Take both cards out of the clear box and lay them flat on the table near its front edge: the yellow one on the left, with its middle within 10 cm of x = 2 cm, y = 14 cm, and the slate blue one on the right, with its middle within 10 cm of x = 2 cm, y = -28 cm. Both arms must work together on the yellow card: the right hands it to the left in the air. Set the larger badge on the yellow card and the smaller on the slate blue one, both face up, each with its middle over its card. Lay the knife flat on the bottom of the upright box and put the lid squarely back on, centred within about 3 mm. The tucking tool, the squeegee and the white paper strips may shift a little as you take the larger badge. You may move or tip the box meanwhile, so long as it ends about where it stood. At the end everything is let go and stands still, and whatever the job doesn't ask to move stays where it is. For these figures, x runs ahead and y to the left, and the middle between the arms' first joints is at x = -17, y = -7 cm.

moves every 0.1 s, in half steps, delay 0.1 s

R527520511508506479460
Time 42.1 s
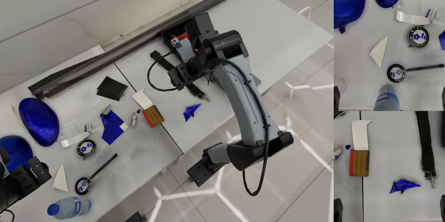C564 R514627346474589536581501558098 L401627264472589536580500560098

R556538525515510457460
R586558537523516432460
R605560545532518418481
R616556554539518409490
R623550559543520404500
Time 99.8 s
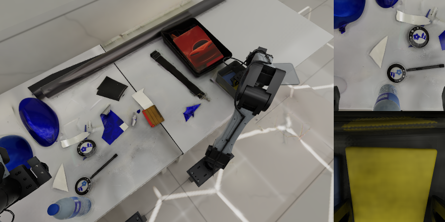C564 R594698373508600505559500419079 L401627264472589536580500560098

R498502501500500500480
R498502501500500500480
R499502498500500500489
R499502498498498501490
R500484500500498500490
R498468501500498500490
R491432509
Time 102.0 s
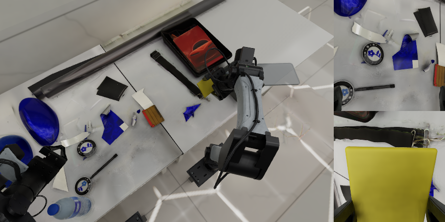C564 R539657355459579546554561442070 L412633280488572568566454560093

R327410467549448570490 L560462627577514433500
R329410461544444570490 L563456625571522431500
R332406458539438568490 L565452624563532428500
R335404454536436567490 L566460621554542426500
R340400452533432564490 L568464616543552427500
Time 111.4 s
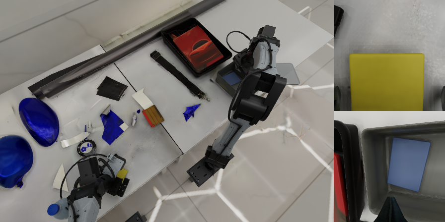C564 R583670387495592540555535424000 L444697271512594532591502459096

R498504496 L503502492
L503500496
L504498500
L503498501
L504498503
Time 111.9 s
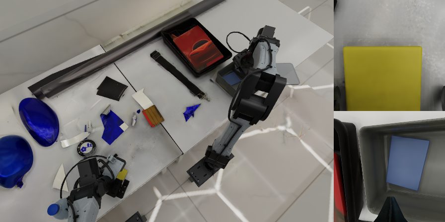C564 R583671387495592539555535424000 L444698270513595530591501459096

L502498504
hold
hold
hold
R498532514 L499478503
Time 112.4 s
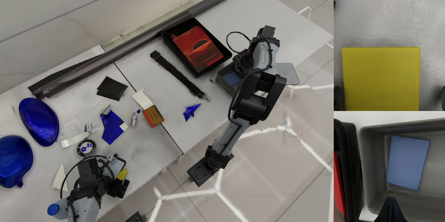C564 R583671387495592539555535424000 L445698270514594530591500459096

R496566529 L499456503
R491594542 L496416506
R485608547 L493386512501498502500
R476592551 L453400540490488502500
R472572553506502499500 L417432559479476503500
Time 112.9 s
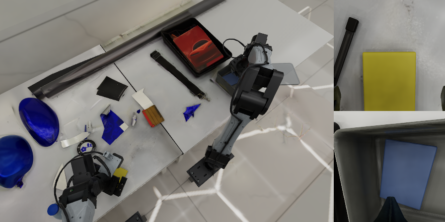C564 R582685390494593536555533423000 L443685273512593534591502460096

R479552545508504498500 L384476577469468504500
R485542534506506499500 L372504585465466505500
R492528519504506498500 L369506588469464508500
R493516512 L366500592472462511500
R493510508 L387514574474466510500
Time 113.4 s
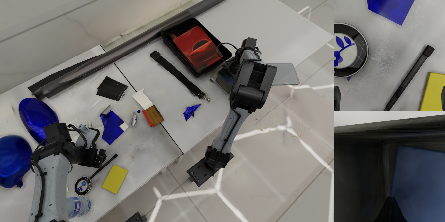C564 R580693396495593538555534424000 L421679293506597521597499478096

R491510504 L408532553475470507500
R490510502 L450548515478480506500
R490510502 L474554497484488503500
R492510502 L489538490488492503500
R496508500 L488526494493494503500
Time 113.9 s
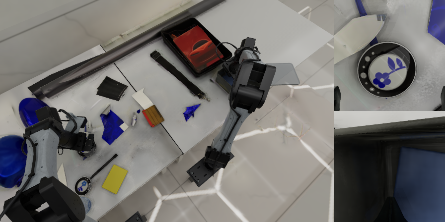C564 R579694397496592538554534423000 L408685303502599513600499490096

R499506498 L489520496494496505500
L489518496494496505500
L490518494493496503500
L490516494493496503500
L493514494495498503500
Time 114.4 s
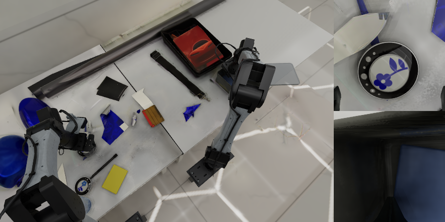C564 R579695397496592538554534423000 L407686303501599512600500491096

L494508496
L497504499
hold
hold
hold
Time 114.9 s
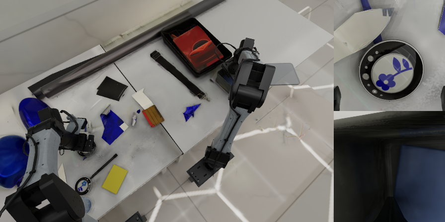C564 R579695397496592538554534423000 L407688302500599510600501492096

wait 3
R503500507 L503522501
R507502514 L503544501
R508502521 L503556501
R510498526 L501552506
R508496523 L497536512
R508498516 L496524515505500502500
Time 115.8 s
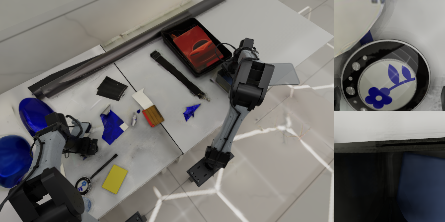C564 R579697399496593537554534423000 L407697301501600507600500492096

R505502511 L497512512
R504502509 L498504510
R504504509 L501500506
R502508508 L502500504
R502508508 L502502504
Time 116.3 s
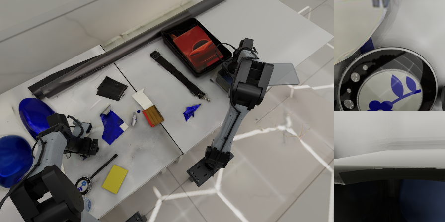C564 R580698400496593537554533423000 L407699301501600508600500492096

R501508506 L502500504
R500508504 L502500504
R500508504 L502502504
R500508504 L502502504
R500506504 L502500504
R502506499 L503500505
R505506496 L502500504
R507504488 L502500504
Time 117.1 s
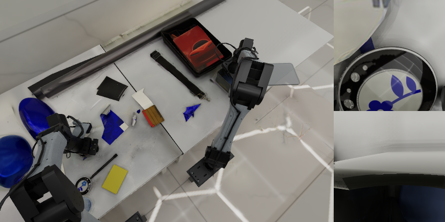C564 R580698401497592538554534423000 L407699301501600508600500492096

R508504481 L502500504
R509504472 L502500504
R511506462 L502502504
R512504455 L502502504
R514504449494500501500 L502502504
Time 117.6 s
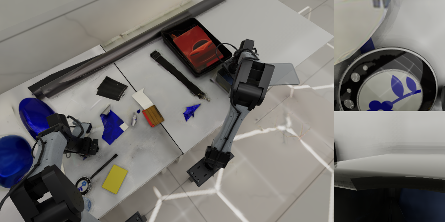C564 R581698401496591542555537425000 L407699301500600509600500492096

R512504450490502502500 L502500504
R507504455488502503500
R504504461488502503500
R502504462488502503500
R502504462488502503500
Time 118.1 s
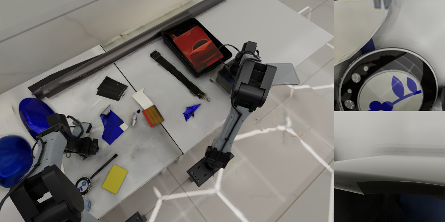C564 R582698400496590544555538426000 L407699302500600509600500493096

R502504462487502502500
R499504465488502503500
R496504473490500502500
R496504482492500502500
R495504489
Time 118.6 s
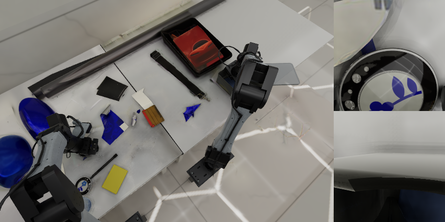C564 R583698396496591541555536424000 L407699302500600509600500493096

R495502494
R495502494
R495502494
R496502495
R496502497
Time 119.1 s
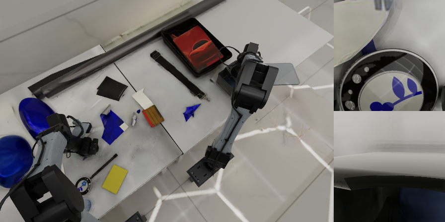C564 R583698395496592540554535424000 L407699302500600509600500493096

R496502500
R496502500
R496502500
R496496500 L502500499500500500475
R496492500 L503500501500500500475
R493488503 L502500499500500500486
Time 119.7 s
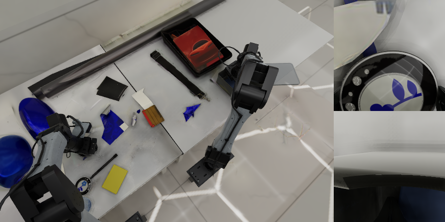C564 R583698395496592540554535424000 L407699302500600510600501493086

R490486507 L501500497498500501490
R484486514 L501478497498500501490
R482486522 L501454497498500501490
R480486527 L508404489
R478486533506500499500 L512356488
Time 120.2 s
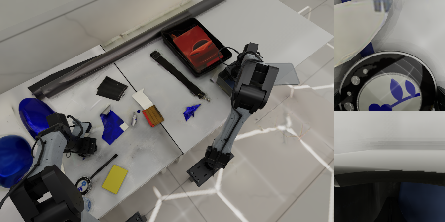C564 R583698393496593536554532422000 L407698302501600509600500493083

R478486537509498500500 L549358450
R479488541511498499500 L588376410
R483486543512498501500 L625422370
R486486544513498500500 L631456361
R487486544513496500500 L621476368
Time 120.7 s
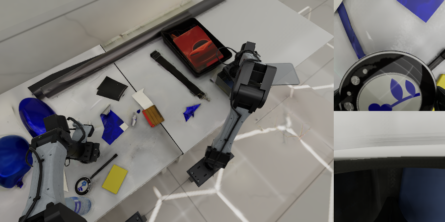C564 R580698393497594533553530421000 L421679289501600510600500490083

R490488545515496499500 L614480375502494504490
R490488545515496499516 L590494400503492505490
R491488546515496499516 L571510420503492505490
R493488541513496500526 L532530456500490504490
R500492529511498499514 L509540482501490506490
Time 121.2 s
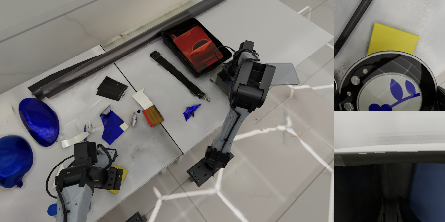C564 R579697395496594535554531422018 L443680267503600509599498488083

R503496521508500498508 L493524503505490506490
R503498512 L488506512508494507490
R502498510 L489496514508496507490
R503498507 L491494509506498508490
R503498505 L491494504503498507490
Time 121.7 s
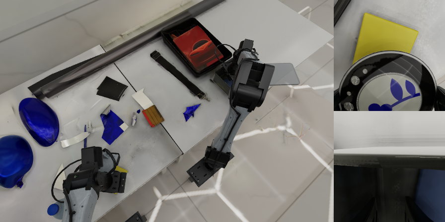C564 R579697398496593538554534423029 L444685265503600509600498492083

L490494502503498507490
L492494502503498505490
L494494501
L496494502
L498494501
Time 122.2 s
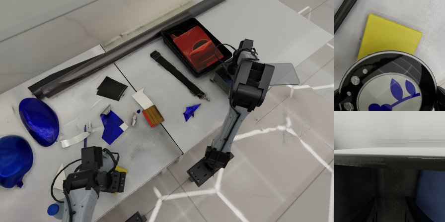C564 R579697398496592538554534423029 L444685266501600509600500492083

L501496502
hold
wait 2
R502492499 L494518507
R500484500 L491538513
R500472500 L489552514
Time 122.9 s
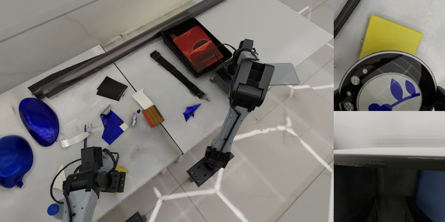C564 R579697398496592538554534423029 L443685266500599511600501493083

R500460500 L489560514
R502456495497500499500 L489550514
R503454488495500498500 L490544511
R508458470481498493500 L493536508
R515462453470498488500 L494532505
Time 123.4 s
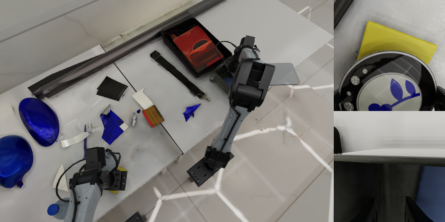C564 R579693399496593537554533422029 L443694268500600510600501493083

R522474434457496483513 L493522503
R523494418445496482513 L494516501
R519516414444494484538 L495510498
R515526415448494487531 L496510495
R510524431463496491536 L495510494496502500517
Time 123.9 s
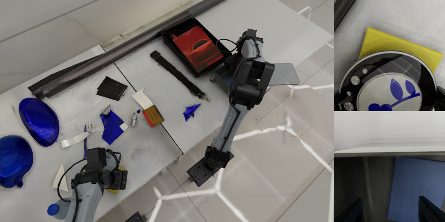C564 R583689392504598517556512418063 L442696269500599512600501493083

R507518455477496493520 L497510493496502500517
R504514471487496495511 L497510493496502500513
R502516477490496498500 L497508495
R500516478490496498500 L498504496
R500512480491496500500
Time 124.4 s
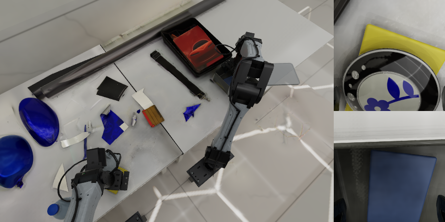C564 R584692388507599508557503418091 L442697268500600510600501492098

R500508482491498500500
R500506482493498499500
R500504482493498499500
R500502482493498499500
R499502485493498499500
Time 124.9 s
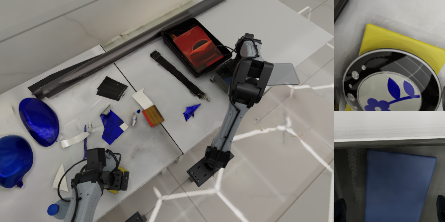C564 R584693387507599507557501418091 L442697268500600510600501491098

R498502486
R498500487
R498500492
hold
hold
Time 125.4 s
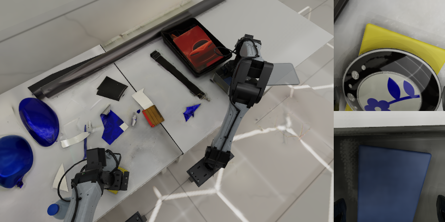C564 R584694385508600504558499418091 L442698268500600510600501491098

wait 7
R496512502502498499500 L500480500
R492524502 L500458500
R492530502 L497420504
R496526506 L495386509
R502516510506500499500 L460372519500492500493
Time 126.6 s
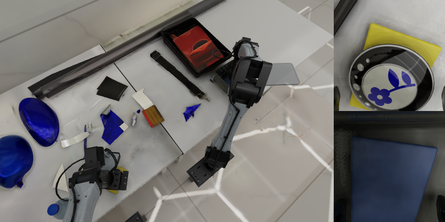C564 R582697384507600502559498419091 L442691269500599511600501492098

R506510508 L428374521493486499493
R505506506 L394394524486480498495
R505504506 L384414526480482496500
R504504505 L378430504480484494500
R504504505 L371432486480484494500
